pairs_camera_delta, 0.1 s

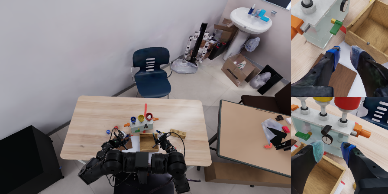R 72 265 1201, -54 -57 62, 82 -52 24, 26. L -125 302 1211, 67 -19 72, 65 63 -44, 15. Camera 1321, 1 -54 -84

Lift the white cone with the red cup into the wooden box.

R: position x=-15 y=-43 z=+38 rotation rx=-1.4 ry=-0.3 rz=+4.9 grip=-1 | L: position x=-31 y=-19 z=-21 rotation rx=+1.9 ry=+5.0 rz=+7.4 grip=+1
